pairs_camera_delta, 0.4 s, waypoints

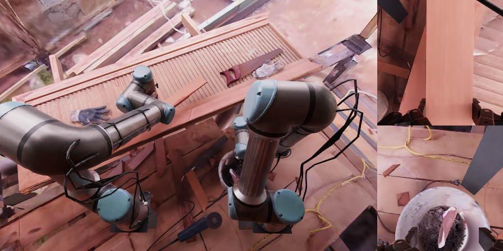R 323 200 1173, 26 69 67, -75 59 -31, 88. L -174 -55 1093, 2 48 88, -68 -64 36, 63. Camera 1491, -2 -48 -88

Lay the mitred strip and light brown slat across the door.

R: rotation rx=+0.0 ry=+0.0 rz=+0.0 | L: position x=-6 y=-115 z=+63 rotation rx=-1.0 ry=-16.7 rz=-30.7 grip=-40
